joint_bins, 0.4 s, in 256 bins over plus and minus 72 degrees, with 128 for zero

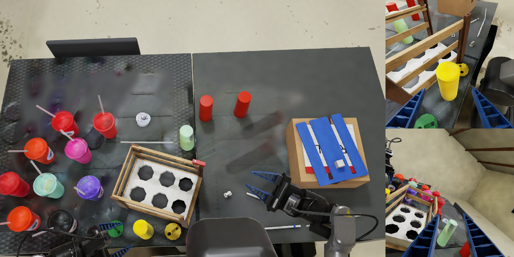R joints 11 -27 -17 -107 54 -75 -30, 312 -156 290, 42 90 11, 75 -42 51, 39. L joints 43 46 21 -117 -62 -67 6, 170 261 162, 39 -77 -50, -89 -45 0, 75. Camera 67 30 1308, 38 -1 -92, -3 -100 -1

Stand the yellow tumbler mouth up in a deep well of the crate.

116 125 145 126 129 130 121 102 128 128 128 128 128 128 128 193
